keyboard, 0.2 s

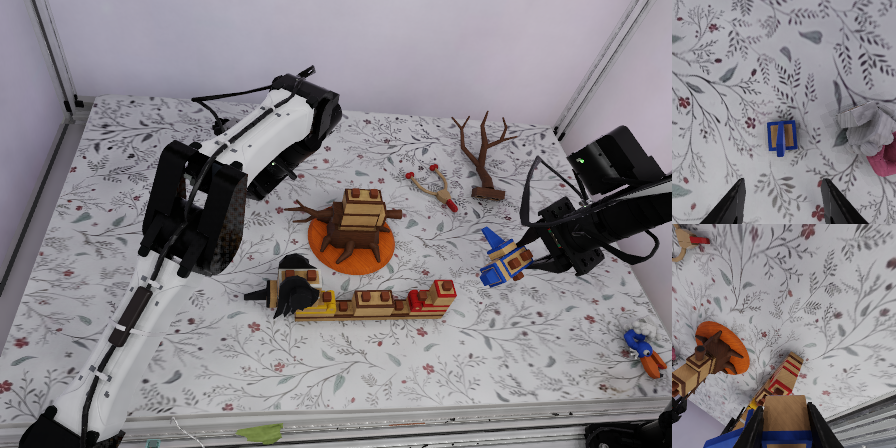R 377 535 416, -31 92 22, 54 36 -76, 31. L -64 626 588, -47 86 22, 50 5 87, 53. Camera 699, 12 77 63, 99 -15 0

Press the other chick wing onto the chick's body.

R> x13 L> a3 f3 x1
